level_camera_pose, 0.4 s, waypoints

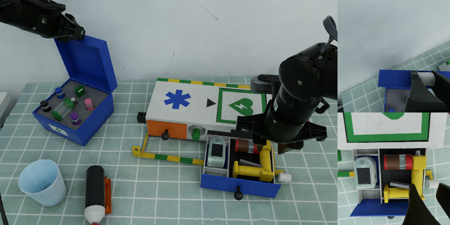R 175 458 315, 3 99 17, 98 0 -19, 31. L -220 337 543, 33 71 63, 89 0 -46, 22. Camera 557, -3 75 66, 100 4 0
R544615329503599517598500481031 L445584386533571563589500454022

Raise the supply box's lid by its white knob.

R544615329503599517598500481032 L447585390532571563589500455000
